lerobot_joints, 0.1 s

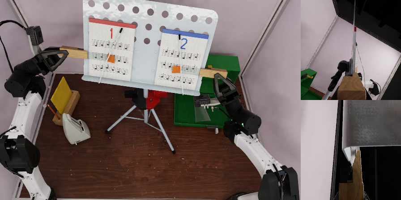R joints 15 84 61 76 -25 -107, 353 -233 514, 43 55 71, -87 5 49, 26. L joints 2 109 109 74 66 -102, 405 262 557, 16 -91 39, -89 5 46, 25. Camera -123 -12 1113, 53 0 -85, 1 -100 1
{"right_j1.pos": 14.9, "right_j2.pos": 84.5, "right_j3.pos": 61.2, "right_j4.pos": 75.8, "right_j5.pos": -24.6, "right_j6.pos": -106.8, "right_grip.pos": 27, "left_j1.pos": 2.0, "left_j2.pos": 109.5, "left_j3.pos": 109.3, "left_j4.pos": 73.8, "left_j5.pos": 65.5, "left_j6.pos": -101.5, "left_grip.pos": 27}

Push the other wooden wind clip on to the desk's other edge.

{"right_j1.pos": 16.9, "right_j2.pos": 85.3, "right_j3.pos": 62.4, "right_j4.pos": 75.0, "right_j5.pos": -23.3, "right_j6.pos": -108.7, "right_grip.pos": 0, "left_j1.pos": 0.1, "left_j2.pos": 107.7, "left_j3.pos": 108.2, "left_j4.pos": 69.3, "left_j5.pos": 64.8, "left_j6.pos": -96.6, "left_grip.pos": 0}
